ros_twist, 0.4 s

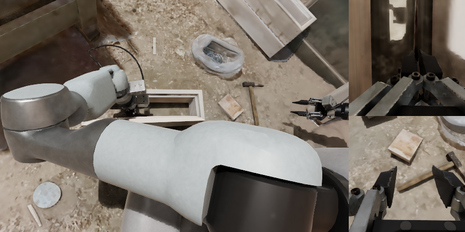R 417 -346 233, 15 70 -70, 98 -21 0, 45. L 286 307 40, 0 -37 -93, -96 -25 10, 5. Camera -17 368 991, 32 -22 -92, 14 -95 28

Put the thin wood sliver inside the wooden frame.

right_twist: {linear: {x: 0.000, y: 0.000, z: 0.000}, angular: {x: 0.00, y: 0.00, z: 0.00}}
right_gripper: {position: 0.045}
left_twist: {linear: {x: 0.000, y: -0.001, z: 0.000}, angular: {x: -0.01, y: 0.00, z: 0.00}}
left_gripper: {position: 0.019}
